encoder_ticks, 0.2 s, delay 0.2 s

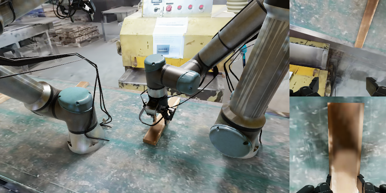R joints 146 -98 148 -143 -101 76, 102 -5 27, 19 -7 -98, 34 94 0, 48. L joints 73 -127 112 -103 -83 -17, 367 366 419, 49 -1 -87, -2 100 -2, 88. Camera -570 -5 560, 85 8 -51, 7 -100 -4
3711,934,3730,425,896,2915,48,2880,598,3322,876,1109,1859,88

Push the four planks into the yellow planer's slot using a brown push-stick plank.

3711,938,3733,415,896,2915,87,2880,598,3322,876,1109,1859,88
